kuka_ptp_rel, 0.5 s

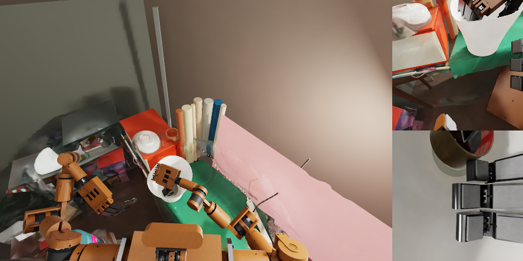R joints 138 -103 -137 -83 -144 -46 144, 444 102 111, 19 -44 -88, -96 -26 -8, 0, tips -142 -61 120, -112 -73 106, -71 -82 95, -52 -108 83. L joints -118 -41 -95 95 -129 -136 -65, 338 434 194, 78 3 -63, 1 -100 -3, 121, tips -132 38 143, -216 178 107, -192 209 104, -162 233 94. Camera -52 -51 1210, 66 0 -75, 3 -100 3

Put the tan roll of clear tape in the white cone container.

R: PTP_REL {A1 -0.40, A2 1.49, A3 -2.11, A4 -0.01, A5 0.21, A6 2.16, A7 1.08}
